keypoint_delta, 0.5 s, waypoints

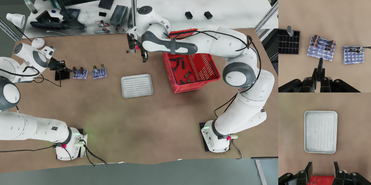R 20 836 625, -1 100 -1, -19 1 98, 48. L -574 978 634, 27 94 23, 92 -31 21, 10. Camera 1166, -1 91 41, 100 1 0

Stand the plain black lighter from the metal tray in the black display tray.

R670500529501501498499499506 L416562537469511493487501499
